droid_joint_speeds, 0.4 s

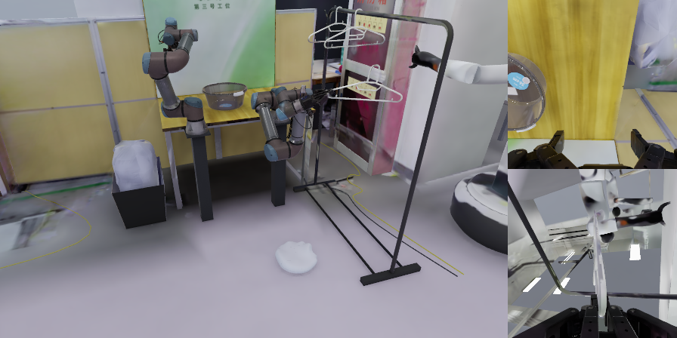R joints 88 -216 115 154 -146 -115, -591 -374 1108, -37 -82 45, 92 -27 27, 10. L joints 72 -125 111 -102 -82 -16, 379 360 1165, 46 -1 -89, 1 100 -1, 88. Camera -2193 572 1614, 84 -26 -47, -31 -95 -2

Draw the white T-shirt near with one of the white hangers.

[0.14, 0.39, -0.18, 0.54, 0.05, 0.40, 1.00, 0.00, 0.00, 0.00, 0.00, 0.00, 0.00, 0.00]
